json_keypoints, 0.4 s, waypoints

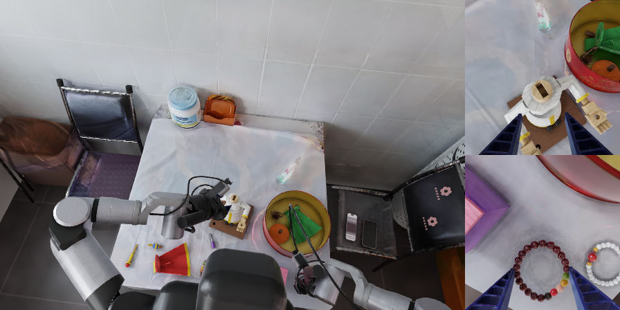R 189 -292 43, 14 10 -99, 58 -81 0, 59. L 407 42 238, 50 -50 -71, -70 -71 0, 46. Camera 28 0 1264, 49 3 -87, 11 -99 2
{"right": {"points": [172.9, -303.7, 161.7, 166.4, -259.9, 43.5, 212.3, -323.7, 43.5]}, "left": {"points": [346.5, 101.7, 322.1, 383.8, 18.3, 237.5, 430.4, 65.7, 237.5]}}

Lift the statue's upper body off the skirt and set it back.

{"right": {"points": [172.9, -303.9, 161.6, 168.1, -262.7, 43.3, 210.4, -321.4, 43.3]}, "left": {"points": [377.1, 74.7, 280.2, 414.5, -8.9, 195.7, 461.7, 39.4, 195.8]}}
